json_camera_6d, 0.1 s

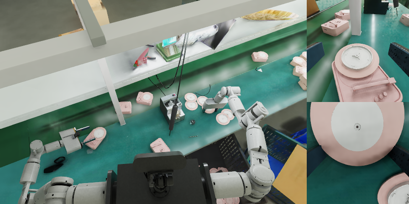R 451 71 1439, -1 45 90, 100 -8 5, 91. L -436 217 1244, 78 -25 58, 56 69 -46, 93. Camera 1254, -1 -56 -83
{"right": {"position": [0.451, 0.071, 1.439], "rotation": [-0.088, -0.892, 0.443, 0.996, -0.075, 0.046], "gripper": 0.091}, "left": {"position": [-0.436, 0.217, 1.244], "rotation": [0.285, -0.678, -0.677, 0.558, 0.692, -0.458], "gripper": 0.093}}

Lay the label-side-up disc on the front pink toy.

{"right": {"position": [0.451, 0.069, 1.435], "rotation": [-0.087, -0.892, 0.443, 0.996, -0.075, 0.046], "gripper": 0.085}, "left": {"position": [-0.436, 0.218, 1.244], "rotation": [0.286, -0.678, -0.677, 0.558, 0.692, -0.458], "gripper": 0.094}}
